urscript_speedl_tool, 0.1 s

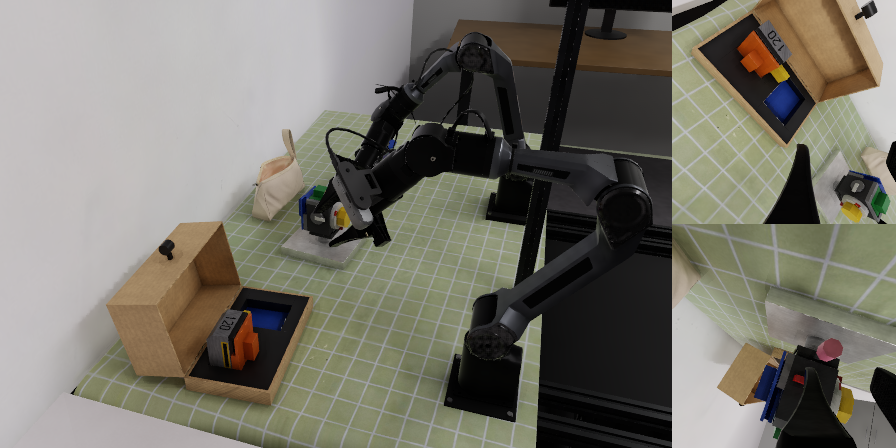R 25 665 1219, -47 59 -65, 88 32 -35, 42. L -12 486 801, -71 68 17, -41 -60 68, 53. Camera 745, 0 52 86, 100 0 0

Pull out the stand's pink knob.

speedl(in_tool([0.001, -0.006, 0.004, 0.02, 0.01, 0.05]), a=5) # right
rq_move(149) # right
speedl(in_tool([0.000, 0.000, 0.000, 0.00, 0.00, 0.00]), a=5) # left
rq_move(117) # left
